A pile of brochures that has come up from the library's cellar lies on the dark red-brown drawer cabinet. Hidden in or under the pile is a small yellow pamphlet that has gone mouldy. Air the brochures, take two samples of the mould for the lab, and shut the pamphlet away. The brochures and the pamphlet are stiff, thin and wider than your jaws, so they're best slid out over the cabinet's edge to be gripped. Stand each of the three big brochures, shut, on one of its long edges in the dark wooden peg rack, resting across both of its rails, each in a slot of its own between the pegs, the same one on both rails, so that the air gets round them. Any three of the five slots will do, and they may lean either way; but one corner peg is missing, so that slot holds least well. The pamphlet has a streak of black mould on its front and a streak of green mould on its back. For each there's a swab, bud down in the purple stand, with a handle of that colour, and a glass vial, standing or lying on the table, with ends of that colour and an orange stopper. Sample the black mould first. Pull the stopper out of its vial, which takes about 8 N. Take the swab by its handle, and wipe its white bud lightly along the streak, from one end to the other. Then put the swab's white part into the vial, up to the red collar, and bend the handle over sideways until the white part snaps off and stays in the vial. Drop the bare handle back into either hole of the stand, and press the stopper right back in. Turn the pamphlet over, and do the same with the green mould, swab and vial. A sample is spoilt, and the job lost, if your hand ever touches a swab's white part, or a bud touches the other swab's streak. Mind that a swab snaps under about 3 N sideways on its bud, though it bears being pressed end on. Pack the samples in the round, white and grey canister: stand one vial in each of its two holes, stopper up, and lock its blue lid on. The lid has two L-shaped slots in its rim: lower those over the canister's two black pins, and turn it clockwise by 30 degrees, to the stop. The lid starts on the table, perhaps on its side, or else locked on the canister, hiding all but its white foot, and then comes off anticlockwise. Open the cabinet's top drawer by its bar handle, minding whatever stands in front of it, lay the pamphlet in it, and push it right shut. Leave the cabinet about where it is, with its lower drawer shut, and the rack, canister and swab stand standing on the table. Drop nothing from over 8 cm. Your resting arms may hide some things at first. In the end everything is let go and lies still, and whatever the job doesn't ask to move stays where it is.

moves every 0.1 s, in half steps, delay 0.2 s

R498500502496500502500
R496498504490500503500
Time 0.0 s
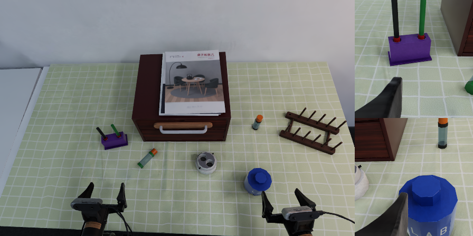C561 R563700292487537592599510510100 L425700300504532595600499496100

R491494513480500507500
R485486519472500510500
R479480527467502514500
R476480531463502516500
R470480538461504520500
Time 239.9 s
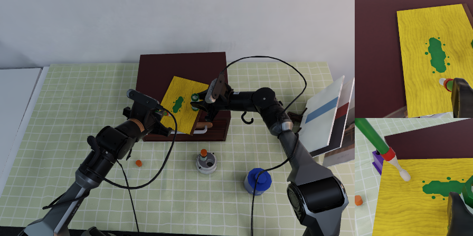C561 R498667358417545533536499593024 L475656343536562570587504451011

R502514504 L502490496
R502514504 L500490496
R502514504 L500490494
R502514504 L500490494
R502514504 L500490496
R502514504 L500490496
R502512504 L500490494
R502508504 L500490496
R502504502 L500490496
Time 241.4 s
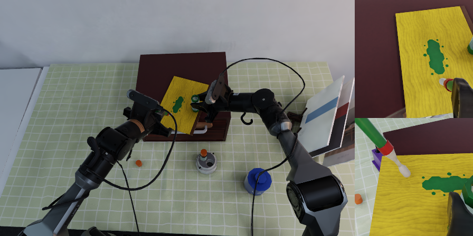C561 R498669358417545533537500593024 L475655343537561570587503451011

hold
hold
hold
L500502502
R500502500 L500506504
R500506500 L504512508
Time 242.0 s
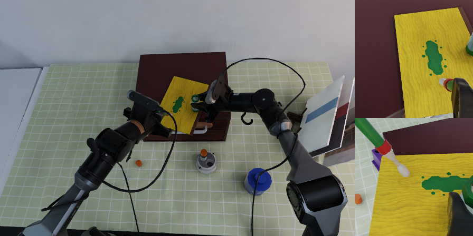C561 R498669358417545533537500593024 L476655342538560571587504450011

R500510500 L507520510
R502514500498500498490 L507524512
R502516500 L505528514498498502490
R502518500 L505530514
R502520500496498498490 L505532512494498504490
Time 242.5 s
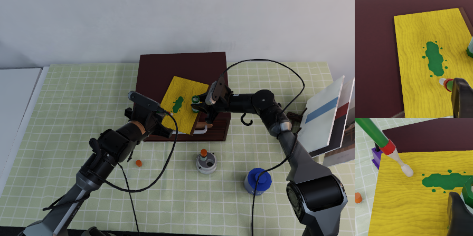C561 R499671358417545532537501593024 L476657343538559571587505450011

R502524498 L505528510494498502490
R502526498496498496490 L505526510494498502490
R502528500496500494490 L505522510
R502530498496500494490 L505518510
R502528498496498494490 L507518514
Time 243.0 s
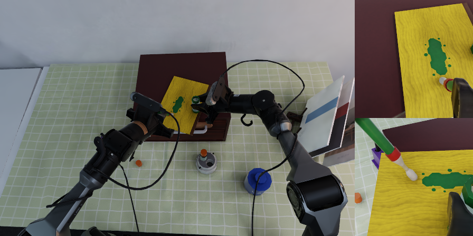C561 R499671358416544532537501593024 L476659344537560571587505451011

R502528498496498494490 L509518518494498502490
R502528498496498494490 L511518525494498502490
R502528498496498494490 L512518529494498500490
R502528498496498494490 L512518531494498500490
R502528498496500494490 L510518534494498502490
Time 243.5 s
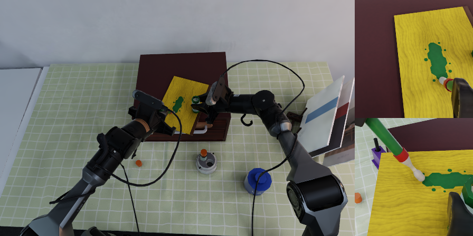C561 R499671358416544533537501593024 L478660346537559572587505451011

R500526498496500496490 L510518536492500502490
R500526498496500496490 L510518536492498502490
R502526498496500496490 L510520536492498500490
R502526498494500496490 L510520534492498500490
R502526498494500496490 L508520534492498500490
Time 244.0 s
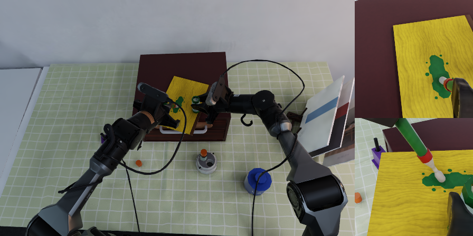C561 R499671358416544533536500593024 L481660352537559571586506450011

R502526498494500496490 L508520532492498502490
R502526498494500496490 L508520532492498502490
R500526498494500496490 L508520532492498502490
R502526498494500496490 L506520534490498503490
R502526498494500496490 L506522534490498503490
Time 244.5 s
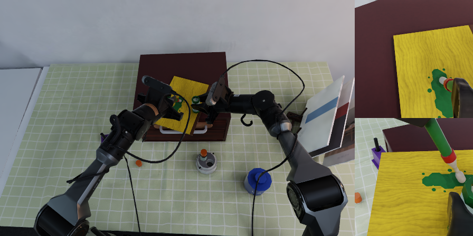C561 R499671358416544533536500593024 L483660358537559572587505450011

R502526498494500496490 L506522530490498503490
R502526498494500496490 L506522528492498502490
R502526498494500496490 L503522522492498502490
R502526498494500496490 L501520516492498500490
R502526498494500496490 L499512512492498500490
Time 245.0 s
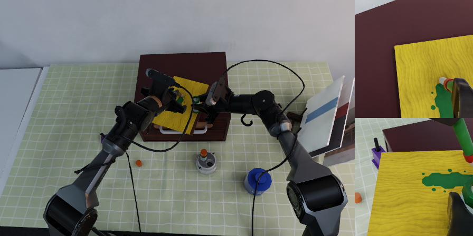C561 R499671358416544533536500593024 L485659363537559571587505450011

R502526498494500496490 L499502510494498500490
R502526498494500496490 L500488508
R502526498494500496490 L500476508498500500490
R500520498494500496490 L502472508
R500514498496500496490 L502474508500500500490
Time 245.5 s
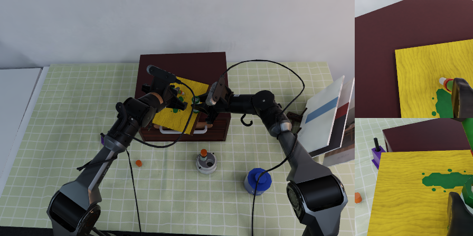C561 R499671358416544533536500593024 L486658365537560571587505451011

R500500500 L502484506
R500482500498500498490 L500492506
R498468500 L498498506
R498454500502500502490 L498500506
R496452498 L498502504
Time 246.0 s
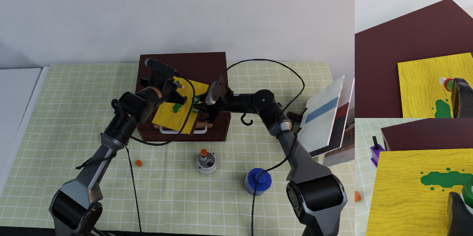C561 R499671358417546533537500593024 L486651366538558572587506451011

R496452496502500506490 L498502504
R499458486504496502490 L499504490494502502490
R501464478504494498490 L501506476494504502490
R504462462505490490490 L501510450492510504490
R507458448507486486490 L504510424492514504490
